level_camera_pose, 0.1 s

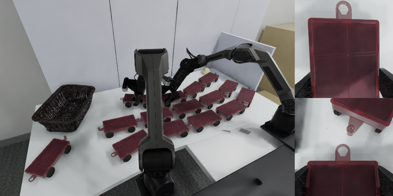R 89 533 730, -54 82 -22, -35 2 94, 74. L -66 526 729, -28 92 28, 8 -27 96, 73. Camera 569, 0 58 81, 100 0 0
R522633432446582478465502594074 L483631432472592528508473596073

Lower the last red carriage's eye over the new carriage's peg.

R522631432446582478465502594062 L483631433472592528509473596062
